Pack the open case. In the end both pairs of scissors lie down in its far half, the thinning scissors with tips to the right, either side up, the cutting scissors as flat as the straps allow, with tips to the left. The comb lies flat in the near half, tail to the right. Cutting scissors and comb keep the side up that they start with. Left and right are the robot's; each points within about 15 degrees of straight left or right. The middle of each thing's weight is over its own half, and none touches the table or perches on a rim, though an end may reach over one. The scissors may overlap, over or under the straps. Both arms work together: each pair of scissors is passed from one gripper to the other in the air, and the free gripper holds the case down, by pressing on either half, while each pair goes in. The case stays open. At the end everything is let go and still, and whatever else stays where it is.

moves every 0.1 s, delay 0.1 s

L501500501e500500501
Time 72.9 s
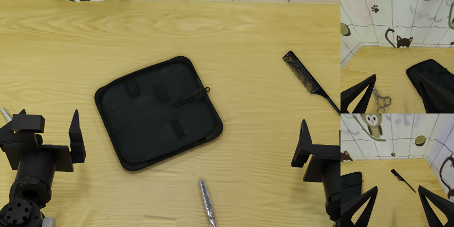C569 R566713329503535594600501496089e555704170 L447714334503535594600498497089e446704175

L499502502500500500500e499501502
L502501505501502500500e498502505
L504500509502504501500e496503508
L506501513503505501500e494504511
L508498517504506501500e493506515
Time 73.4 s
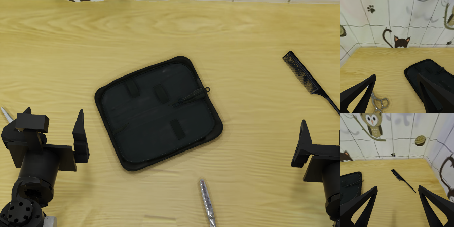C569 R566713329503535594600501496089e555704170 L450715336509532594600498492089e445705177

L511497519505507501500e492506517
L513497520505508502500e490507519
L514497522505509502500e489507522
L514496523506510502500e488507524
L515495524507511503500e488507527
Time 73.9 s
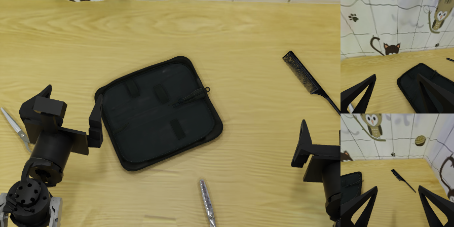C569 R566713329503535594600501496089e555704170 L459713345524523594597500475089e441708186

L517495525507512503500e487507529
L518495525507513504500e486506531
L517495525507514504500e485506533
L516495524507514505500e484505534
L515496524507514506500e484503535
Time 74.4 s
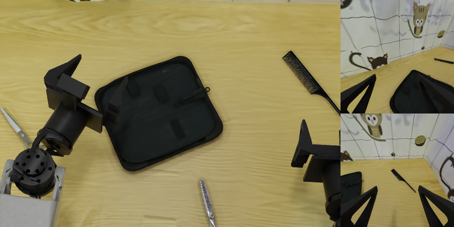C569 R566713329503535594600501496089e555704170 L471710355547513587587509452089e434711200

L515496523507515507500e483502536
L512497522507515507500e483501538
L510497521507515508500e483499538
L508499521507515508500e483497539
L506500520507516509500e482496539
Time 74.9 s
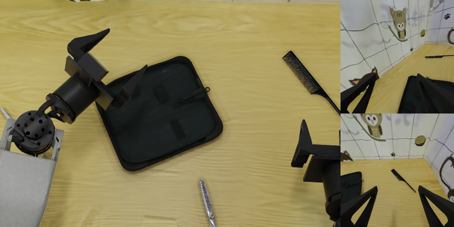C569 R566713329503535594600501496089e555704170 L481709363570509571567526430089e427711218

L502501519506516510500e482494539
L498501518506515511500e482492539
L494501518506514511500e482491538
L491503517506514512500e482489537
L487504517505514513500e482488537
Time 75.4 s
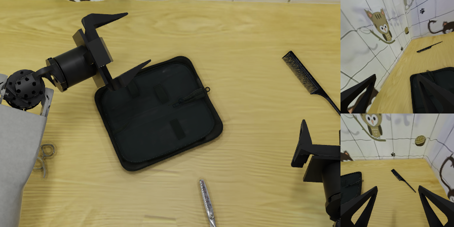C569 R566713329503535594600501496089e555704170 L484712369586517548537544418089e419708236

L483504516504513513500e482486536
L479503516504512513500e483485534
L475504516504512513500e483484533
L472504515503511513500e484483532
L469503516503510513500e484482530
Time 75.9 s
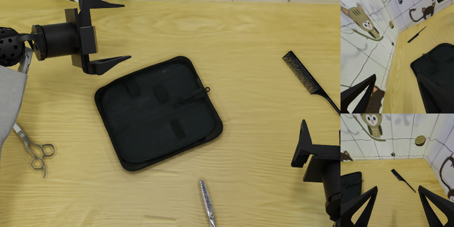C569 R566713329503535594600501496089e555704170 L476716374590534527505554416089e412701252

L467501515503510513500e485482529
L466501514502509513500e486482527
L465500514502508513500e486482524
L464499513501507512500e487482523
L463498512501506511500e488482520
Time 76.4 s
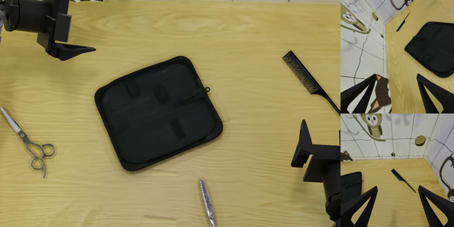C569 R566713329503535594600501496089e555704170 L461718379584553512477555420089e406693264

L463497512501505511500e489483518
L465497510501505511500e490484517
L468497509501504509500e491485515
L471496509501503508500e492486513
L473497507500503507500e493488511
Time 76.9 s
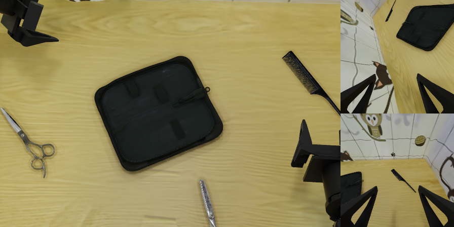C569 R566713329503535594600501496089e555704170 L446718383574567505460551424089e401686272

L476496506500502506500e494490510
L481496506500501504500e495492507
L485497504500501503500e496494505
L490498503e498496503
L495498502e499498501
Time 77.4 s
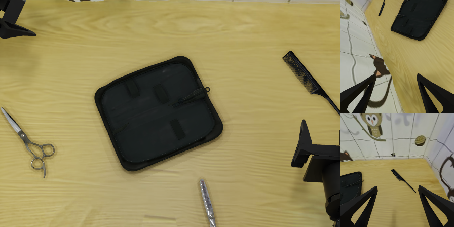C569 R566713329503535594600501496089e555704170 L438717384569572503453548426089e399683275

L497499501
L498500501
L498499501
L498499501
L498499501
L498499501
L498499501
L498499501
hold
R499500501e500500501
R495501503500499501500e500501503
R489501505500499502500e499502505
R483501509500498503500e499504509
R477501512500497504500e499505512
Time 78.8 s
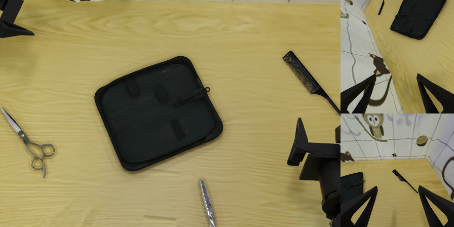C569 R562713331501534594600503498089e555705172 L438717384569572503453548426089e399682276

R473501514500497505500e499506515
R468501516499497506500e498507518
R463500517499496506500e498508520
R459499519499495506500e498508523
R454498519499494506500e499508525
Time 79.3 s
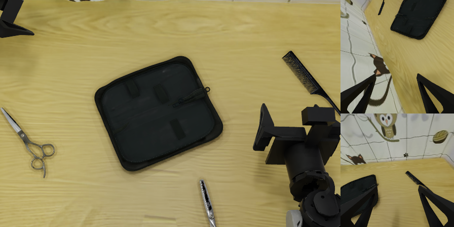C569 R544713339491535593599514505089e554708180 L438717384569572503453548426089e399682276

R451498519499493506500e499508526
R448497518499493505500e499508528
R445497517498492505500e498507530
R441495515498491505500e498507531
R440494513498491504500e498506532
